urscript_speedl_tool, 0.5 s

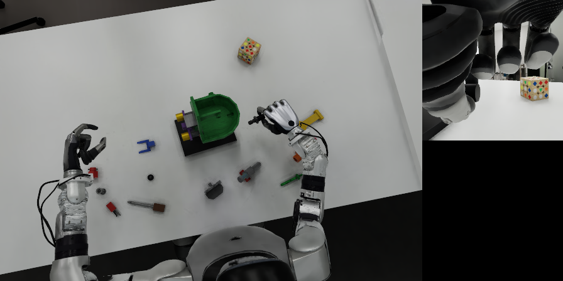R 152 785 268, -46 84 30, 44 50 -75, 14, tips -7 -84 130, -8 -112 130, 2 -77 89, 16 -82 84, 33 -86 75. L -279 659 178, 65 42 63, -63 -17 76, 26, tips -6 77 134, -7 116 132, 3 80 84, 18 83 80, 32 84 73. Camera 864, 0 97 24, 100 0 0

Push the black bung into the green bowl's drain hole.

speedl(in_tool([0.011, -0.041, 0.002, 0.35, 0.17, 0.11]), a=5) # right
rq_move(255) # right
set_thumb([0.000, 0.000, 0.000]) # right
set_index([0.000, 0.000, 0.000]) # right
set_middle([0.000, 0.000, 0.000]) # right
set_ring([0.000, 0.000, 0.000]) # right
set_little([0.000, 0.000, 0.000]) # right
speedl(in_tool([0.000, 0.000, 0.000, 0.00, 0.00, 0.00]), a=5) # left
rq_move(166) # left
set_thumb([0.000, 0.000, 0.000]) # left
set_index([0.000, 0.000, 0.000]) # left
set_middle([0.000, 0.000, 0.000]) # left
set_ring([0.000, 0.000, 0.000]) # left
set_little([0.000, 0.000, 0.000]) # left
